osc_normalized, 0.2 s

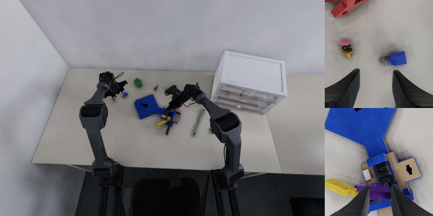R 372 -14 102, 3 43 -90, 71 -64 -28, 23. L 476 326 78, 19 1 -98, 62 -78 12, 36. Camera -93 13 992, 46 2 -89, 3 -100 -1

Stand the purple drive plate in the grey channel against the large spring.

[-0.004, -0.015, -0.002, -0.045, -0.042, 0.076, 0.75, -0.006, 0.115, -0.036, 0.041, 0.062, 0.058, 0.20]
